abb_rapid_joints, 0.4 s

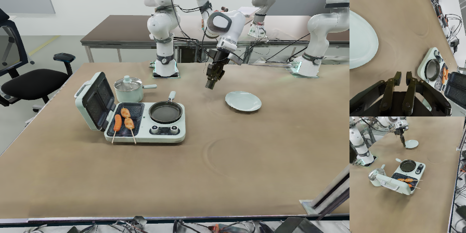R joints 53 1 -10 -143 -48 135 42, 404 242 128, 38 -36 -85, 54 -66 52, 15. Camera 1247 35 619, -77 2 -64, 2 100 0
MoveAbsJ [53.5,0.7,-9.9,-143.3,-48.1,134.9,41.7], vmax, fine, tool0;
g_MoveTo 15.3;

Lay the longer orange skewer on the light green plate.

MoveAbsJ [48.3,-6.5,-16.0,-149.1,-44.8,140.6,30.7], vmax, fine, tool0;
g_MoveTo 15.4;
